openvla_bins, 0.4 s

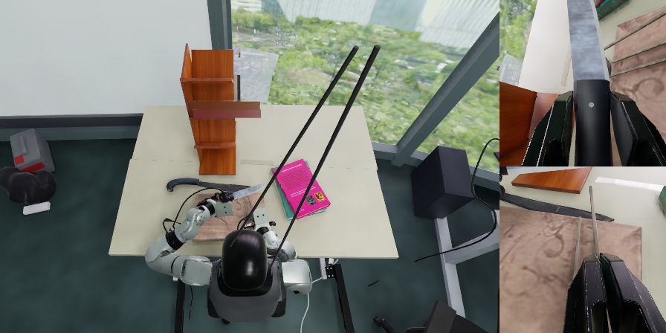R 18 177 1148, -27 -55 79, 96 -23 16, 2. L -77 117 1130, 62 -31 72, 15 95 28, 27. Camera 1170, 2 -51 -86

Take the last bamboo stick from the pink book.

133 133 135 129 129 132 0 127 131 129 123 128 119 0
